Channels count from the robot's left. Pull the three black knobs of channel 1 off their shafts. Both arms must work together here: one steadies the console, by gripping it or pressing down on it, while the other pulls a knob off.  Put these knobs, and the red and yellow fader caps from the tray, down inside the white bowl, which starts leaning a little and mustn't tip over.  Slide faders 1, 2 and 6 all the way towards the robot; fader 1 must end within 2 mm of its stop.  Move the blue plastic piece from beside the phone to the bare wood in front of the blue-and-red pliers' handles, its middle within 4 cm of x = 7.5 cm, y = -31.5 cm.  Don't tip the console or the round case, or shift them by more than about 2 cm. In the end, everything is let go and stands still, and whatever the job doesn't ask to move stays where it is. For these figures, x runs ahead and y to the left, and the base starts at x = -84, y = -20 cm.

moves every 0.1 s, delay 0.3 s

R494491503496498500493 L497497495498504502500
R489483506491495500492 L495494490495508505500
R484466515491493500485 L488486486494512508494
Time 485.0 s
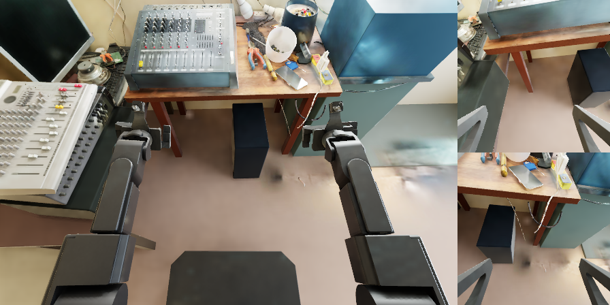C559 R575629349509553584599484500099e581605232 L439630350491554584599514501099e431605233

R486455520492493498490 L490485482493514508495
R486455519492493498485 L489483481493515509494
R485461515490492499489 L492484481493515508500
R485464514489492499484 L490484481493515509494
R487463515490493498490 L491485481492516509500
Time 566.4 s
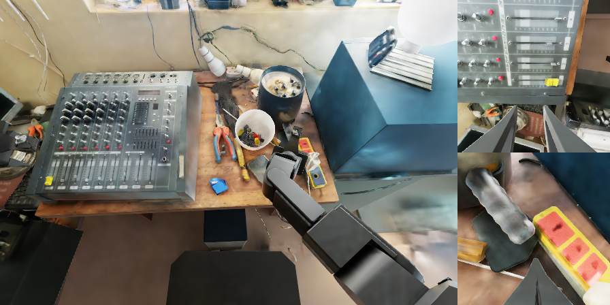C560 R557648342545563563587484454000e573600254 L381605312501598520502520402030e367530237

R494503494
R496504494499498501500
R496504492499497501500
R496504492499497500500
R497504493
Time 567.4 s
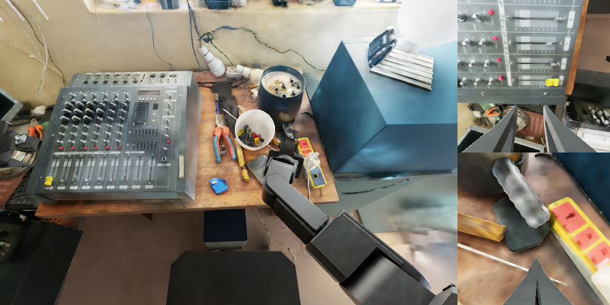C560 R551648339538565566591486462000e575601252 L381605312501598520502520402030e367530237

R500504497
R499503497
R499503498
R499503498
R500502498
R500502498
R500502499
R500502499
R500502499
R500502499
R500502499
R500502499
R500502499
R499495498
R498488498
R490483493501497499500
R486479491503495497500
R478474490504491497500
R474468492505489496500
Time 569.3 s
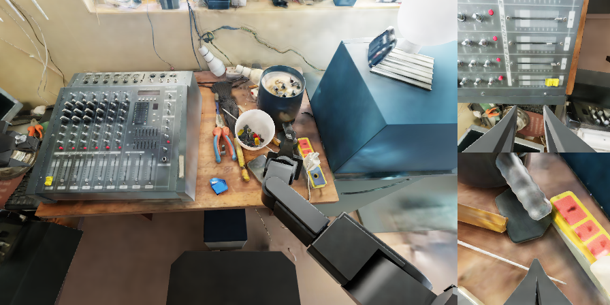C560 R550648336537568564592484463000e576601252 L381605312501598520502520402030e367530237

R476468494505490495500 Le499493503
R479472498505487494500 Le499492503
R481473502505484493500 L500498499
R485470504505483492500 L501497503
R483469505505483492500 L502498502
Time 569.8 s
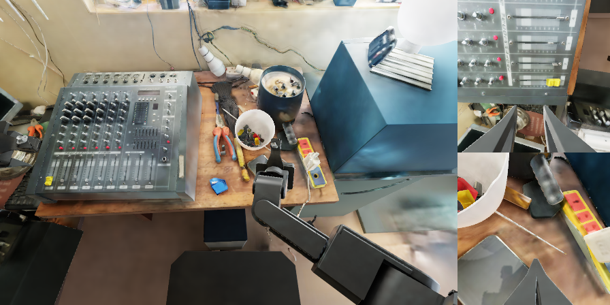C560 R539641326534565568594474478000e578600251 L381606312501598520502520402030e367530237

R482466509506483492500 L502499506500495498500
R482465510506483492500e512492514 L500499509500490498500
R482465509506483492500e512491513 L497499515501484497500
R482467506505484494500 L501502517500481495500
R482466507506483493500 L498501520500480496500
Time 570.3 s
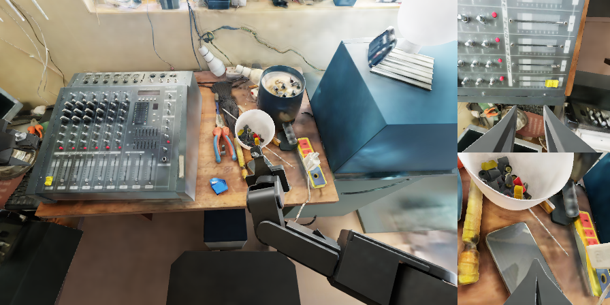C560 R530635321522561576590457508000e585598253 L381604312501598520506520402030e367529238

R483464508507483493500 L498501520501480495500
R482465507506483493500 L497502517500481496500
R481465506506483493500 L499504515499481496500
R481464506506483493500 L501504516499481495500
R482464505506483493500 L502504515499481495500
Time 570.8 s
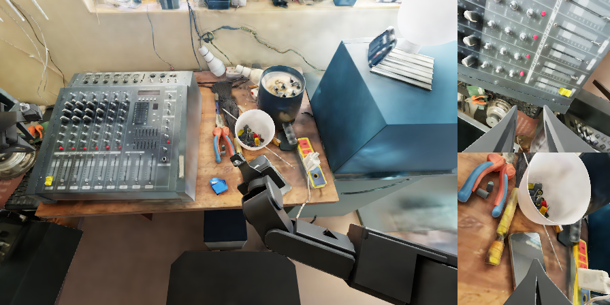C560 R522628318508558581575443534000e590594258 L381602321501598521539519410030e368534241

R482464505506482493500 L501504516499481496500
R482465505505482493500e507486520 L503503516499482495500
R481465504505483493500e504487519 L503502517499482495500
R481466503504484495500 L502502517500481495500
R479465505505484495500 L503501518500481495500
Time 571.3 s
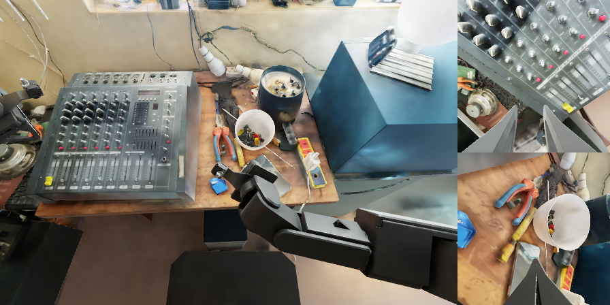C560 R512620315492558581549431553000e593589267 L380601328500598521569515430030e370538245

R478467504505483494500 L503500518500481495500e505505513
R469476500504485495500 L504499518501484495500e504502513
R462478501505488497500 L501501511499488497500
R453482499503488498500e466503517 L503505510499488496500
R453486501503490498500e465505513 L505505512499488496500
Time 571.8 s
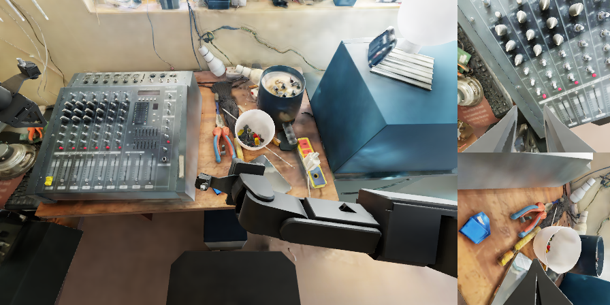C560 R504614312480560577520425564000e592584275 L380600337500598521590509458030e373543249

R458490504503493500500 L505502512499487496500
R459491505503494500500 L503499513500487496500e503498512
R459491504503493499500 L503500513501488496500e502495512
R456490503503492499500 L499502510499489499500
R457490503503493499500e464500508 L500504508498489497500
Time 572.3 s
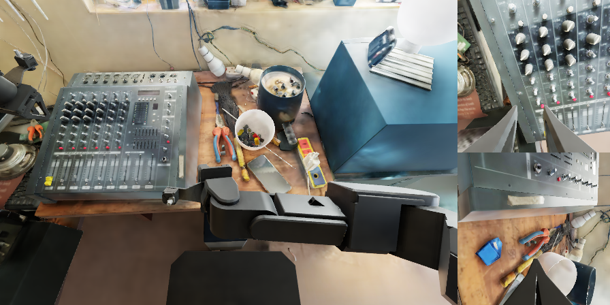C560 R485613308472562573502424565000e578586281 L380600342500598520598504480030e374545254

R471489505503496500500e476501503 L503504506499494498500
R476491506503498502500 L506508507500496498500e502498509
R478495505502497501500 L503511507500495498500e502496509
R478495503502497501500 L500511504498496500500
R483496503502497502500 L498512502498497500500
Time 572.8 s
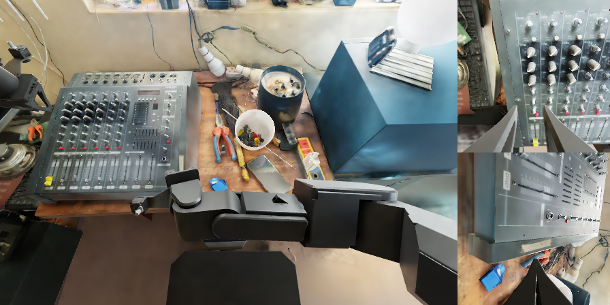C560 R470615306468563571491424564000e564587283 L380599346501598521600500497030e376545257

R490500503502498502500 L502514503
R493500505503499502500e496503496 L503515503
R492498503502499502500e496504495 L502513502
R493497503 L501511502e501497506
R491492507502500504500 L501511502e501496506
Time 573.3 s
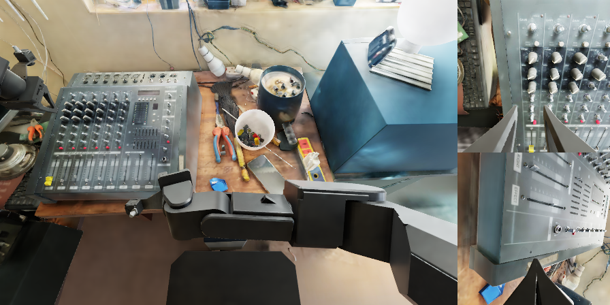C560 R465620307467563570488424563000e560587283 L380603348501598521600499501030e376544260

R491491508503500504500 L500510501
R492494507503500503500 L498509501
R493494506 L499507500
R495494507 L502506501
R495493507 L503505501
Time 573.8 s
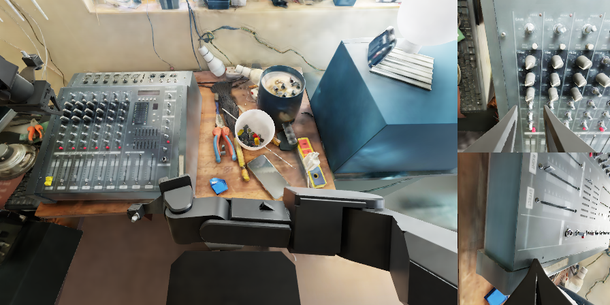C560 R465623306466563570488424563000e560589280 L380607349501598520600499501030e377544262

R495493507 L502505501
R495493507 L503505501
R495494507 L503505501
R495493507 L502503501
R495493507
R496494507
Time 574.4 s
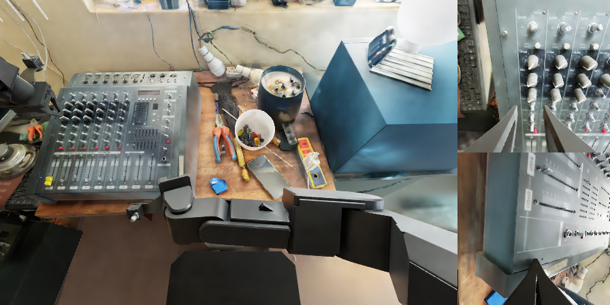C560 R464623306466563570489423563000e560590280 L380608349501598520600499501030e377544262

R497494506
R497493507
R497494506
R497494505
R498495505
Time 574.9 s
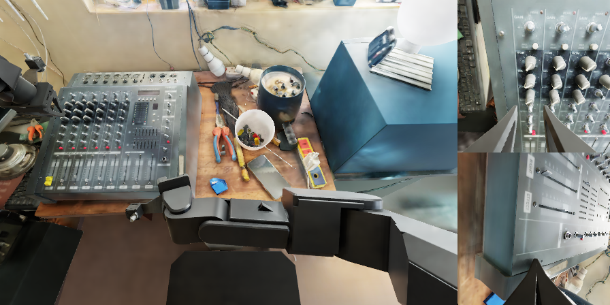C560 R464623306466562570489423563000e559590280 L381608349501598520600499501030e378544262

R499495504
R499495504
R499495504
R499496502
R499496500
R499497499
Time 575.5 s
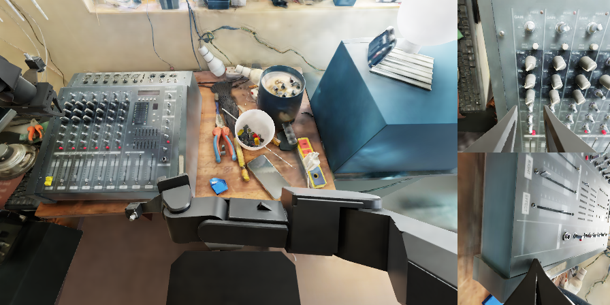C560 R463623307466562571489423562000e559589280 L381608349501598520600499501030e378544263

R498497499
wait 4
R500501500 L499504502
R500503500 L499508505
R500505499 L500512504
R501506499 L499512502
R501506498 L497510500
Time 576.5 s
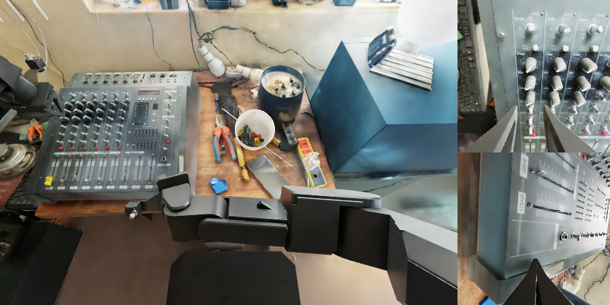C560 R463622307465561571489422562000e559589280 L381609350501598520600498501030e378545263

R501507498 L495509500
R501507497 L496507500
R501508497 L497505499
R501509497 L497501499
R501511496 L497501499
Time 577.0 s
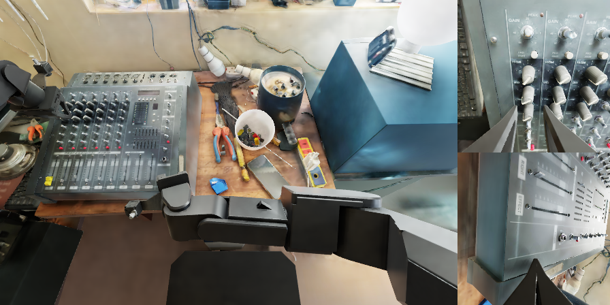C560 R463622308465561571489422561000e559589280 L381614351502598520600497502030e380547265

R501511496 L497501499
R501511495 L497501499
R502511495
R502511495
R503512495
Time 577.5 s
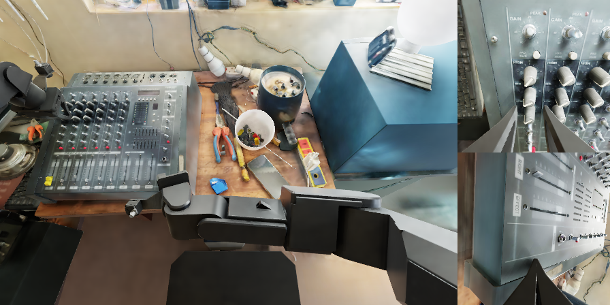C560 R463623308464560572490421561000e559589280 L381614351502598520600498502030e380547266

R503511495
R503511495
R503511495498500498500
R503510495498500498500
R503510495
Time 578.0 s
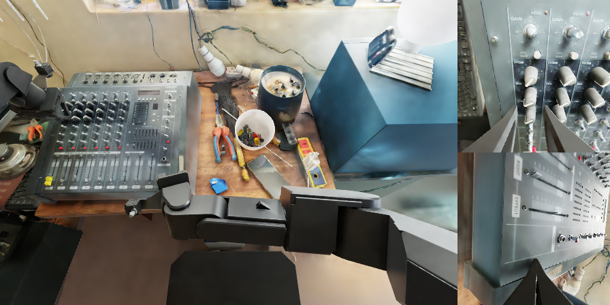C560 R462623309464559572491421561000e558589280 L380614351501598520600499502030e380547266

R503510496
R503510496
R503510495
R503510495
R503510495
R503510495
R503510496 L500500500500500500470
R503510495 L500500500500500500470
R503510495 L500500500500500500485
R503510496 L501500500500500500489
R503510495 L500499500500500500489
R503510495 L500499500500500500489
R503510496 L500495500
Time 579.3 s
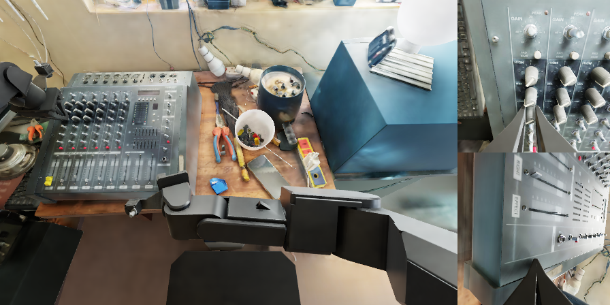C560 R462623309464559572491421561000e558589280 L380614351501598520600499502011e380547265

R503510495 L500491499
R503510495 L500487500
R503510496 L502484500
R503510496 L502469495
R503510495 L501455492
R503510495 L500463496504500498490
R503510496 L503481502504501498490
R503510495 L507495502501501497490
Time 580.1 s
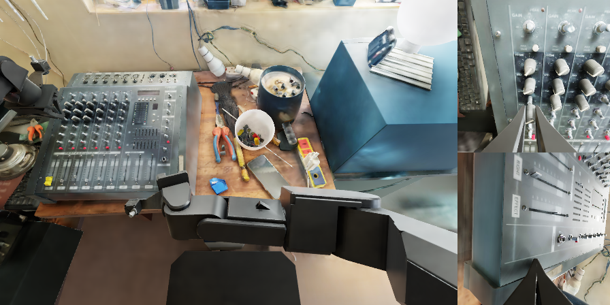C560 R462623309464559572491421561000e558589280 L380608349499599517600501502011e379545264

R503510496 L508497502501501497490
R503510496 L507496502501501497490
R503510496 L507497501501501497490
R503510496 L505497502
R503510496 L503498501
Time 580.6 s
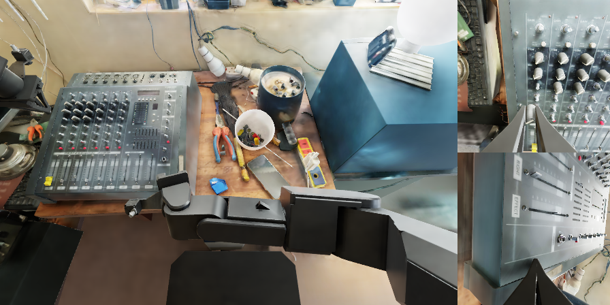C560 R462623309464559572491421561000e558589280 L378602348498598519600501503011e376542261

R503510496 L501498501
R503510495 L501498501
R503510496
R503510496
R503510496
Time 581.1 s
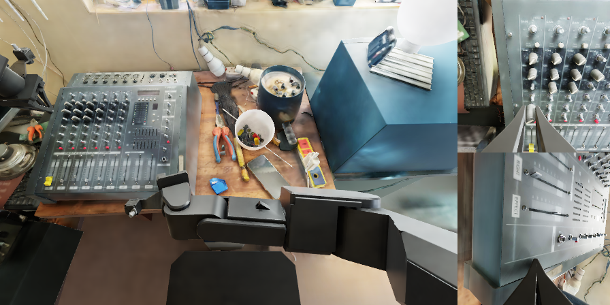C560 R462623309464559572491421561000e558589280 L380601348500598520600499502011e376542261

R503510496
R503510495 L512499500500501501490
R503510496 L525499499501502501490
R503510496 L537502498502505502490
R503510496 L541507495501506503490
R503510496 L542510495500507503490
R503510495 L541509496500507504490e505504508
R503510496 L540509494500506504490e505502509
R503510496 L540505496501507504490
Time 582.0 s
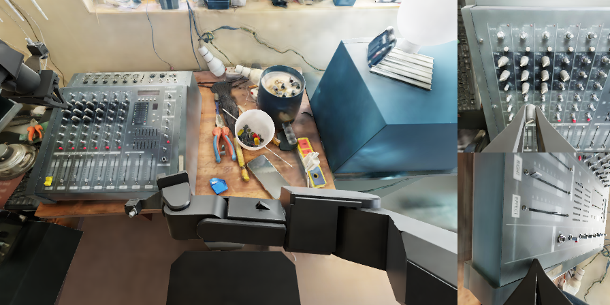C560 R462623309464559572491421561000e558589280 L393599349501597524600499499011e376543261

R503510496 L540500501503507504490
R503510496 L541501501502506504490
R503510496 L541503499502506503490
R503510496 L541502500503506503490
R503510495 L539501499502506504490e511501518
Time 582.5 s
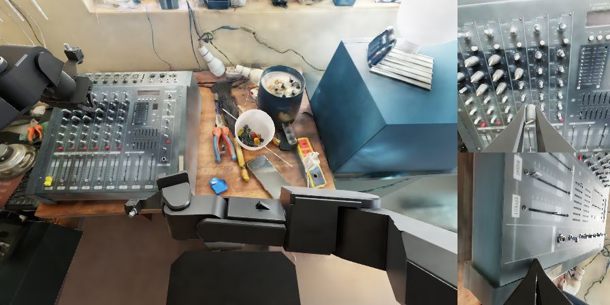C560 R462623309464559572491421561000e558589280 L413601347499597525600503491011e380546265

R503510496 L541501499502506504490e511499520
R503510496 L540500499502506504490
R503510496 L541502500503507503490
R503510496 L541503499503506503490
R503510496 L538501499503505504490e517501522
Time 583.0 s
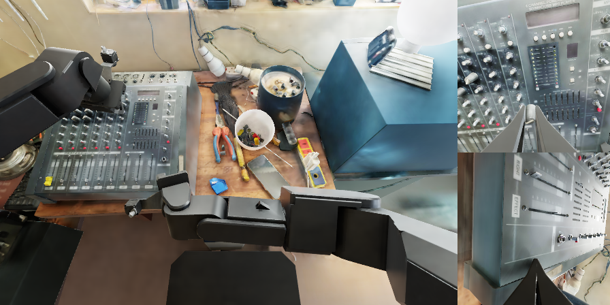C560 R462623309464559572491421561000e558589280 L430601346498596527599506486011e384548272

R503510496 L540500499503506503490e518497525
R503510496 L540499499503507503490
R503510495 L541501499503506503490
R503510495 L541502499503505503490
R503510496 L540500500503506503490e525496526
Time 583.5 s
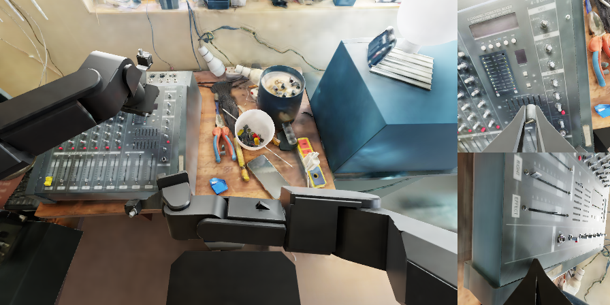C560 R462623309464559572491421561000e558589280 L449601345497595530597510479011e393550282

R503510496 L538499501503506503490e525491527
R503510496 L538499500503506503490
R503510496 L540502497502505502490
R503510496 L540504498502505503490e532495524
R503510496 L538501502504505504490e533489526
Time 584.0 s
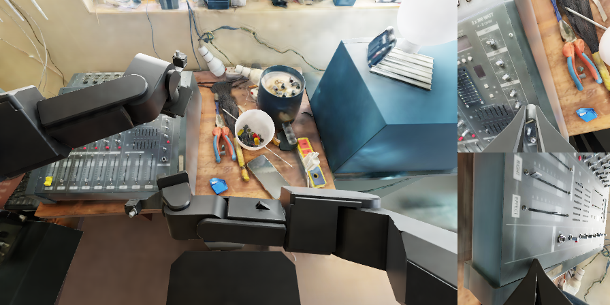C560 R462623309464559572491421561000e558589280 L467601345496594534595514472011e404550293

R503510496 L536499502503505504490
R503510496 L535504500502504504490
R503510496 L534506501502503504490
R503510496 L534502505504503504490e538487520
R503510496 L535500506504503504490e539482520
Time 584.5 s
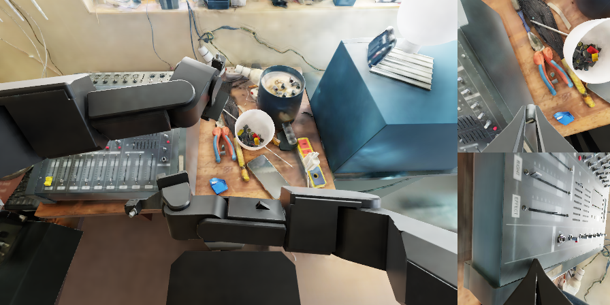C560 R462623309464559572491421561000e558589280 L488601343497593537592517464011e419548304

R503510496 L534501504503504504490
R503510496 L535504503503504503490
R503510496 L532511503502503504490e539494509
R503510496 L532514506503502504490e541494508
R503510496 L525520511503502504490
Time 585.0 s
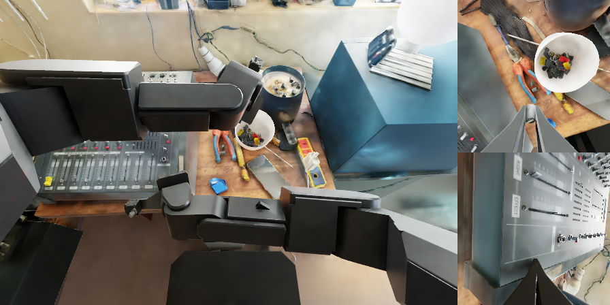C560 R462623309464559572491421561000e558589280 L506601343497592540589521458011e437545311

R503510496 L519528513502501503490
R503510495 L504540511500498503490
R503510496 L498547509498498503490
R503510496 L495546510498498502490
R503510496 L495540512499497502490
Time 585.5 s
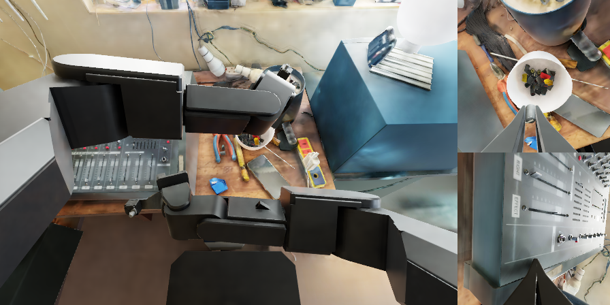C560 R462623309464559572491421561000e558589280 L521607346498589545585525454011e452546313

R503510495 L495535509499497502490
R503510495 L496530507499497501490
R503510496 L496526505498498501490
R503510496 L496522504
R503510496 L497517502
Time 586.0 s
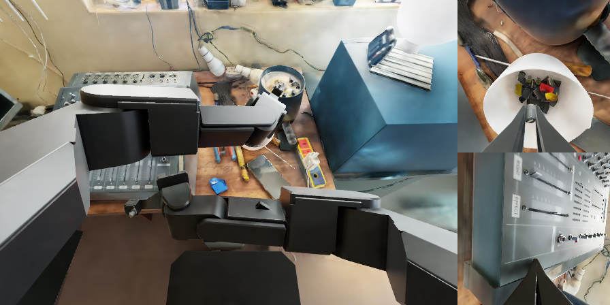C560 R462623309464559572491421561000e558589280 L520624352496589545585527454011e456555310

R503510496 L498516500
R503510496 L498515499
R503510496 L498515499
R503510496 L498515500
R503510496 L498515499
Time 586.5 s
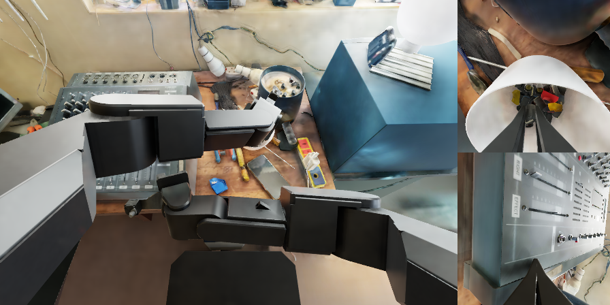C560 R462623309464559572491421561000e558589280 L520630354496589544585527454011e458558308

R503510496 L498515499
R503510496 L498512498
R503510496 L498509497499498501518
R503510496 L499507497499499501518
R503510496 L500507497499499501515
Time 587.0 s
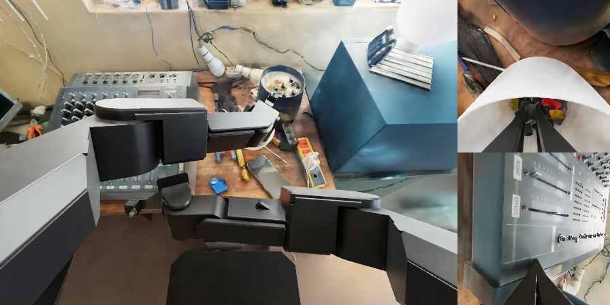C560 R462623309464559572491421561000e558589280 L519634355496590544585527454011e459559307

R503510496 L499507497
R503510496 L499507497
R503510496 L499506497
R503510496 L499503499
R503510496
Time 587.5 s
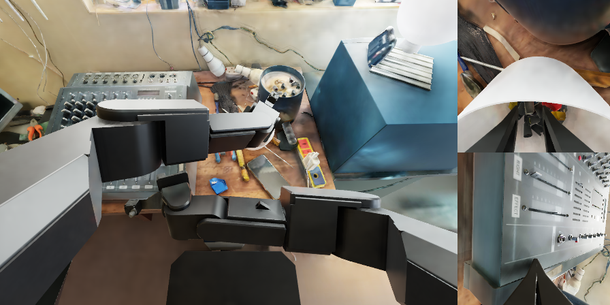C560 R462623309464559572491421561000e558589280 L520635355495590544585527454028e460560307

R503510496
R503510495
R503510496
R503510496
R503510496
R503510496
R503510496
R503510496
R503510496
R503510496
R503510496
R503510496
R503510496 L501485495
R503510496 L502470489
R503510496 L508449485502504498500
R503510496 L503436489504504499500
R503510496 L498436491504503499500
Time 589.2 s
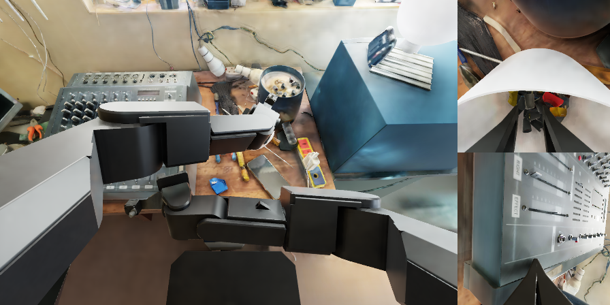C560 R462623309464559572491421561000e558589280 L519634352493591541586526457028e460559307

R503510496 L498442488503503498500
R503510496 L486457491503502498500
R503510496 L476466496503501499500
R503510496 L464479501501499500500
R503510496 L462485505502499499500
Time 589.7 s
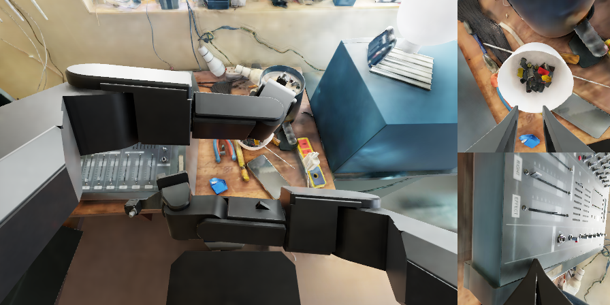C560 R462623309464559572491421561000e558589280 L520609344495591540587524457028e453547313

R503510496 L460489505501497498500
R503510496 L461490504500497497500e461485496
R503510496 L462491503499497497500e462485495
R503510495 L460489504500497499500
R503510496 L460491506501497498500
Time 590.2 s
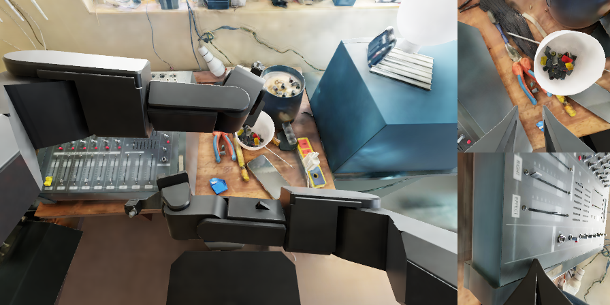C560 R462623309464559572491421561000e558589280 L502604344495592539590521461028e436542312

R503510496 L461492504499497497500
R503510496 L461494501498496497500
R503510496 L461496500498496498500
R503510496 L462499498497496498500
R503510496 L462498499498496497500
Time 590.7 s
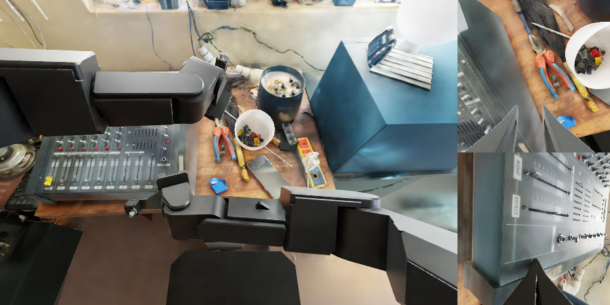C560 R462623309464559572491421561000e558589280 L485601346495592538592519466028e420539308

R503510496 L461498499498496497500
R503510496 L460497499498496497500
R503510496 L461497500498496498500
R503510496 L461497500498496498500
R503510496 L461498501498495497500
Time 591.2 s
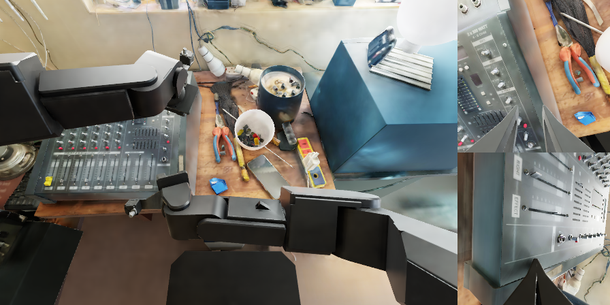C560 R462623309464559572491421561000e558589280 L466601348495594534595515471028e405537299

R503510495 L458498501498494498500
R503510496 L455498502498494499500
R503510496 L455498503498494498500
R503510496 L455498503498494498500
R503510496 L454499504499494499500
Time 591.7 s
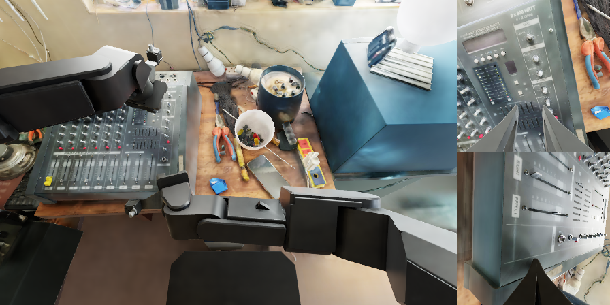C560 R462623309464559572491421561000e558589280 L450600348497595531596511475028e393534290

R503510496 L455498503499493499500e482498477
R503510496 L455498502498493498500e483499478
R503510495 L455499503498494498500
R503510496 L453498503498493499500
R503510496 L453497503499493499500
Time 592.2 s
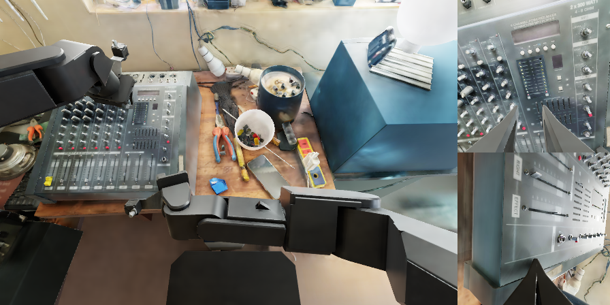C560 R462623309464559572491421561000e558589280 L431600350499596529598507481028e384531281

R503510496 L454496502499493498500
R503510496 L453496503499493499500
R503510496 L453497503498493499500
R503510496 L454496503498493498500
R503510496 L453494504499493498500
